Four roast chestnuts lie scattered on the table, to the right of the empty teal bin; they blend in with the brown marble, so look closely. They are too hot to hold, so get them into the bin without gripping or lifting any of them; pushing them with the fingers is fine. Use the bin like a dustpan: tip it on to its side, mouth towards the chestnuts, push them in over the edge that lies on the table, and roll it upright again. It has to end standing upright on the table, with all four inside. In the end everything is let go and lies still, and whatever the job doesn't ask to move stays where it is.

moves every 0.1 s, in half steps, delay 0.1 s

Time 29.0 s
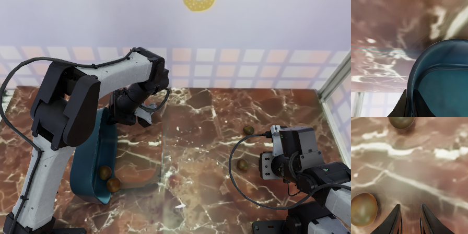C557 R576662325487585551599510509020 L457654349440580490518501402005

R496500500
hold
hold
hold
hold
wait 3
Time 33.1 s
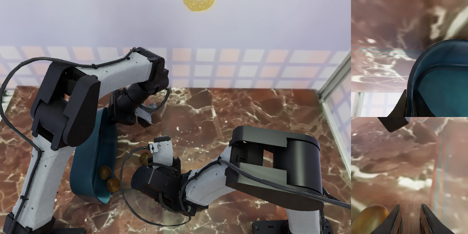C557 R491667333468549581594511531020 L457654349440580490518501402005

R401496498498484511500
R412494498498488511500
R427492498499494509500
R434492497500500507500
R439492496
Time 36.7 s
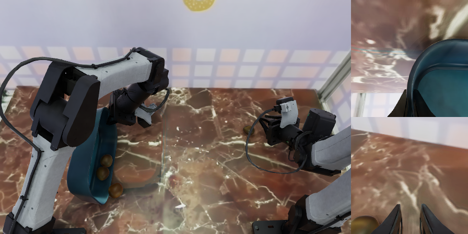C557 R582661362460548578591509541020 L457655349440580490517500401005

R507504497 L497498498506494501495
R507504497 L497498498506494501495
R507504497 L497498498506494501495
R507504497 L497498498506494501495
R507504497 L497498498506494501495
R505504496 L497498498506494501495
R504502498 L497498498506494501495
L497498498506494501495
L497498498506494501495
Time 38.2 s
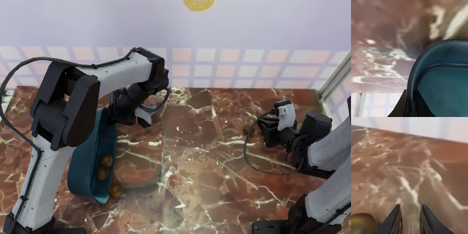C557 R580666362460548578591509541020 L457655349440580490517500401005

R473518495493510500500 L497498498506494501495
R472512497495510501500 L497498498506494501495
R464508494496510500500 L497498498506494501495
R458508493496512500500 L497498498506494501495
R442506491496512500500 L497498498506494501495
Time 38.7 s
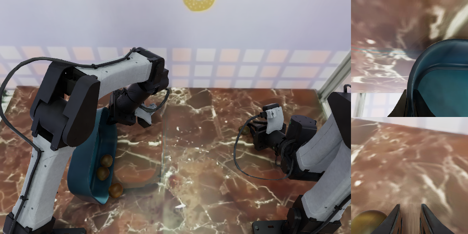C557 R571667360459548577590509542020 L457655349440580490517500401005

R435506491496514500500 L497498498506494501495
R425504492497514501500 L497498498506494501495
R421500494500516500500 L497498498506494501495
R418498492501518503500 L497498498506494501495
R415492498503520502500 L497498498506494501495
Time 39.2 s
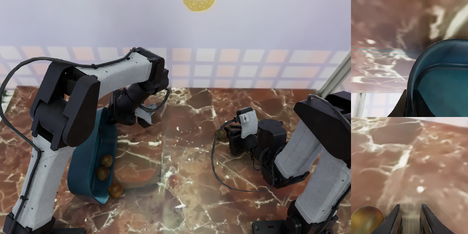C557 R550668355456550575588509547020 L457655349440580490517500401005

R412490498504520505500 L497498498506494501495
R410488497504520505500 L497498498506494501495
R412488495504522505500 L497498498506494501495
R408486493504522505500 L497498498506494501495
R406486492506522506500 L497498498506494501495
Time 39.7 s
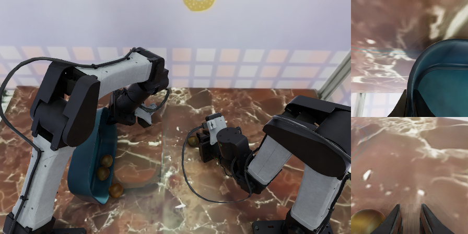C557 R527668350456550574588508547020 L457655349440580490517500401005

R405486491505522508500 L497498498506494501495
R407486491505522508500 L497498498506494501495
R408484489505522508500 L497498498506494501495
R413486489505522508500 L497498498506494501495
R413484489505522508500 L497498498506494501495
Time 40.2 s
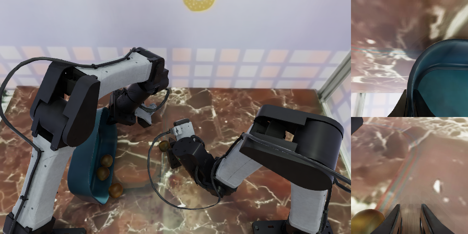C557 R505668345459550576590508544020 L457655349440580490517500401005

R415486490504522509500 L497498498506494501495
R415484490504520512500 L497498498506494501495
R417484490502520515500 L497498498506494501495
R417486490501520517500 L497498498506494501495
R424486491500518519500 L497498498506494501495
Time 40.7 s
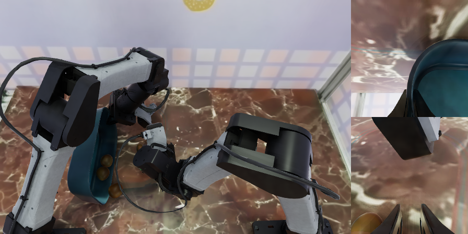C557 R487668342463550578592510538020 L457655349440580490517501401005

R428486491501518517500 L497498498506494501495
R439486493502514515500 L497498498506496501495
R440488494502512515500 L497498498506494501495
R445486495503510511500 L497498498506494501495
R445482495503508507500 L497498498506494501495
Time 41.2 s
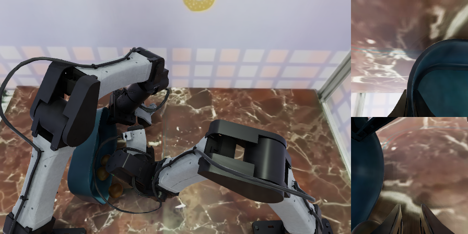C557 R476668341465549579593515532020 L457654349440579490517501401005

R437482488502504508500 L499498497505494499495
R443482489503504507500 L499498497504494500495
R458484493505506508500 L499498497504494500495
R470486496506506506500 L499498497505494499495
R484482495506506506500 L499498497507494500495
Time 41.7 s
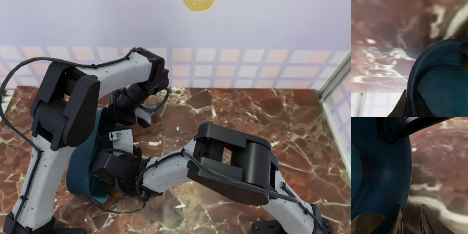C557 R467668340464550579593516533020 L457654349440580490516500401005

R496484495505504503500 L498498496507492500495
R508486495 L498498496507492500495
R518486497503502502500 L498498496507492500495
R556472497503498499500 L498498496507492500495
R593458498 L498498496507492500495
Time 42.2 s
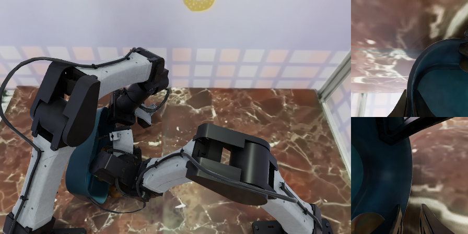C557 R470668339463549579593517533020 L457655349440580490515500401005

R611426488501484494500 L498498496507492500495
R608394484503472495500 L498498496507492500495
R570396451509444496500 L498498496507492500495
R533422419513420494500 L498498496507492500495
R523468404512414484500 L498498496507492500495
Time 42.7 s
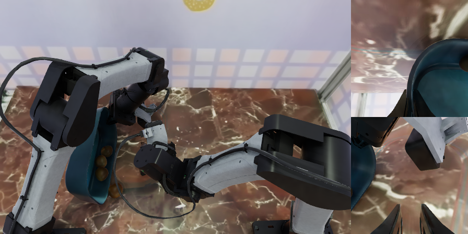C557 R490654333447549569583515553020 L457655349440580490515500401005

R523488404512416479500 L498498496507492500495
R516480423512432488500 L498498496507492500495
R515474441511446493500 L499498497507492500495
R512468465510466499500 L498498496507492500495
R511464481508480502500 L498498496507492500495
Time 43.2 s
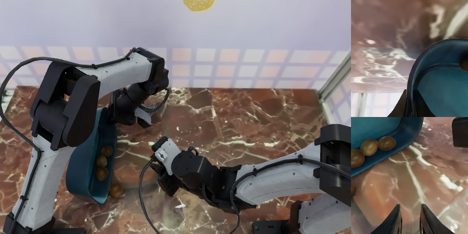C557 R495654319428554545555504583020 L457655349440580490516500401005

R506480494506492501500 L498498496507492500495
R501496498 L498498496507492500495
L498498496507492500495
L498498496507492500495
L499498497507492500495
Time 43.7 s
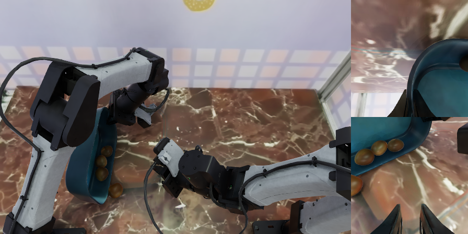C557 R496652319426552543552503585020 L457655349440580490516500401005

L498498496507492500495
L498498496507492500495
L499498497507492500495
L499498497507492500495
L498498496507492500495
R498488511501520503526 L498498496507492500495
R496478521502538508526 L498498496507492500495
R491476518503560514512 L498498496507492500495
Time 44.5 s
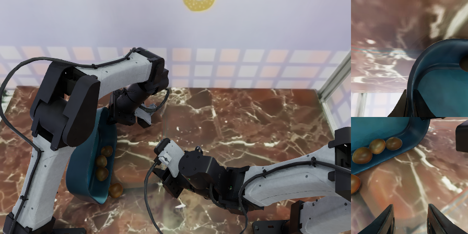C557 R497653319429553547556502583045 L457655349440580490516500401005

R484470514505576522500 L498498496507492500495
R482474503503582525500 L499498497507492500495
R481472500503586530500 L499498497507492500495
R474470493502584536500 L498498496507492500495
R467466489504584544500 L499498497507492500495
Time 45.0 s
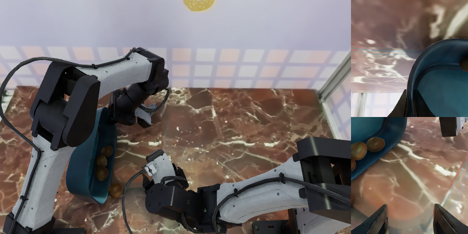C557 R494655315450553569581500559045 L457655349440580490516500401005

R462470486504578544500 L498498496507492500495
R459474482504574544500 L499498497507492500495
R460486485506560541500 L498498496507492500495
R457498486507548539500 L499498497507492500495
R454490484507528535500 L498498496507492500495
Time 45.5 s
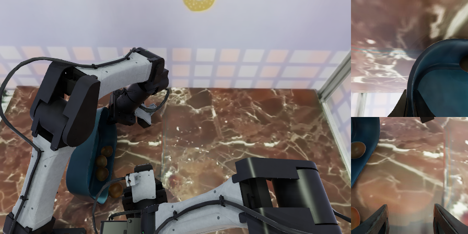C557 R489659309483551584598501519045 L457655349440580490516500401005

R446476481510514534500 L499498497507492500495
R479488496508506517500 L498498496507492500495
R519510514504506498500 L499498497507492500495
R529516518503506490500 L498498496507492500495
R521510512504504493500 L499498497507492500495
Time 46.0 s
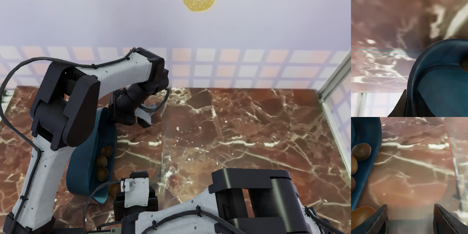C557 R487661307485550585599507514045 L457655349440580490516500401005

R506500509 L498498496507492500495
R506500509 L499498497507492500495
R506500509 L498498496507492500495
R508500507 L499498497507492500495
R506498509 L498498496507492500495
R506498509 L499498497507492500495
R506498509 L499498497507492500495
R506498509 L498498496507492500495
R506498509 L499498497507492500495
R506498509 L498498496507492500495
R506498506 L499498497507492500495
R502498504 L498498496507492500495
L499498497507492500495
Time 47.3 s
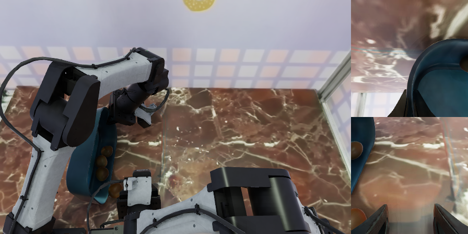C557 R487661308486550585599507513045 L457655349440579490516500401005

L499498497507492500495
R501496503 L499498497507492500495
R501496503 L499498497507492500495
R501496503 L499498497507494500495
L499498497507494500495
L498498496507492500495
L498498496507492500495
L499498497507494500495
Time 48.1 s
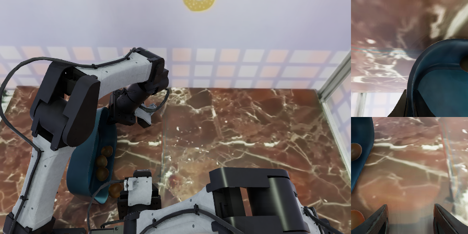C557 R488661308486549586599506512045 L457655349440579490516500401005

L499498497507494500495
R493504500 L499498497507494500495
R486510501 L498498496507494500495
R478516501500500504500 L498498496507494500495
R469516500499500506500 L499498497507494500495
R464512502499498506500 L499498497506494501495
R458510503 L499498497506494501495
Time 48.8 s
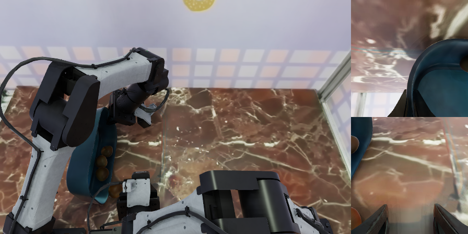C557 R486665308487549586599506512045 L457655349440580491516500401005

R457504502499498502500 L499498497507494500495
R456500504499496497500 L499498497507494500495
R453496504499490495500 L499498497504494500495
R453496504499482490500 L499498497504494500495
R450496505497470489500 L499498497507492500495
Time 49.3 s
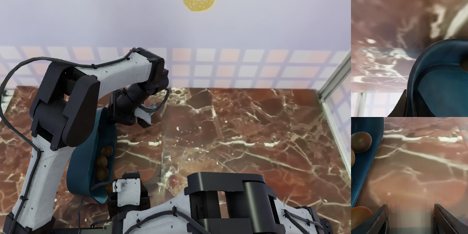C557 R480667310486548586599504514045 L457654350440579491515501401005

R447496503496462488500 L500498496505492499495
R462498500495454481500 L503500495507490497495
R471492501495448481500 L503500495507490497495
R469492497492446483500 L503500495507490497495
R465490495490442485500 L501500494505490499495
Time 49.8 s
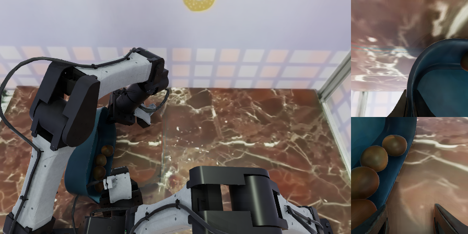C557 R471667314466546582593507535045 L457654350439579491515501401005

R462488493493444489500 L501500494505490499495
R460486492492446493500 L503500495507490497495
R461482491494458499500 L503500495507490497495
R462480486492466502500 L504500493507490497495
R471478482491474504500 L504500493505488496495
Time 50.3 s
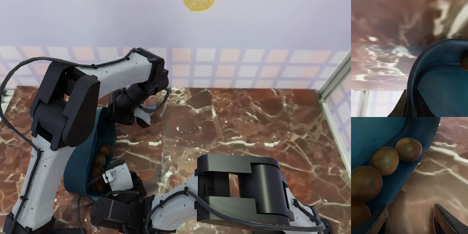C557 R468668317454547575586502551045 L456654350438578492514501401005

R478478482491478506500 L505500491505488496495
R490480482491480506500 L505500491505488496495
R500480484492480505500 L505500491505488496495
R535466489492480502500 L505500491505488496495
R567454498492480502500 L505500491505488496495
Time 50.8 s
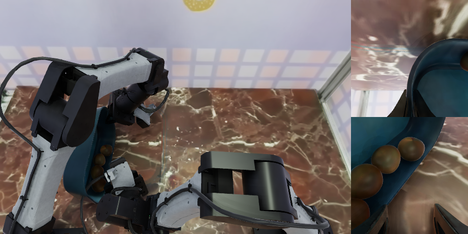C557 R471668317450549572583503556045 L456654350438578492514501401005

R584426497491468499500 L504500493505488496495
R582400491491456499500 L506500494505488496495
R560404478495426504500 L506500494505490496495
R541426467499400506500 L506500494505490496495
R539462467503394499500 L506500494505490496495
